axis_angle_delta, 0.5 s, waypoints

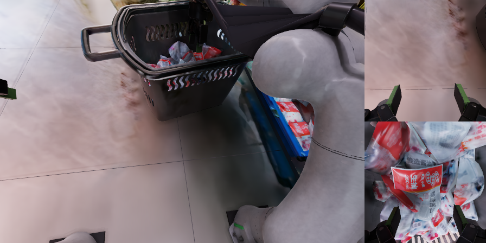R 674 -171 139, -22 -2 -97, -97 -13 22, 87. L 350 362 255, 48 -2 -87, 0 -100 2, 88. Camera 69 5 557, 50 -14 -85, -14 -99 8

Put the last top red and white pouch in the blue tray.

right position: 0.6 0.8 -7.2; rotation: -0.20 0.14 -0.97 4.4; gripper: 8.7
